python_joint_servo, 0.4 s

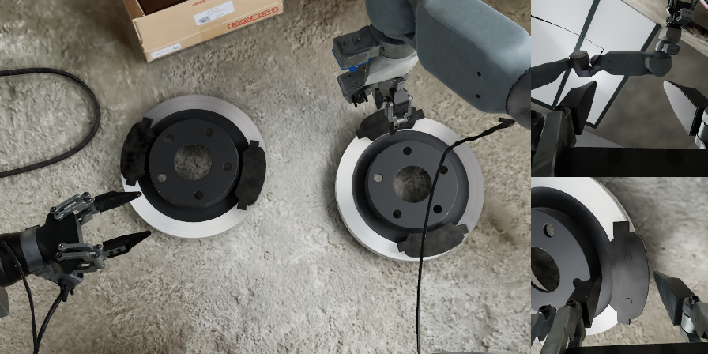R joints -15 61 -45 44 -12 -13 -74, 436 -281 53, -28 2 -96, 96 2 -28, 54. L joints 15 -31 69 -72 90 22 -75, 349 128 325, 0 -100 1, 87 0 -50, 67. Camera 135 28 1331, 20 -7 -98, -31 -95 0
right.servo_j([-0.256, 1.073, -0.787, 0.769, -0.207, -0.221, -1.293])
right.gripper.move(0.054)
left.servo_j([0.269, -0.549, 1.196, -1.255, 1.575, 0.382, -1.316])
left.gripper.move(0.067)

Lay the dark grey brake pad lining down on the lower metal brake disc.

right.servo_j([-0.236, 1.120, -0.809, 0.671, -0.198, -0.198, -1.370])
left.gripper.move(0.068)
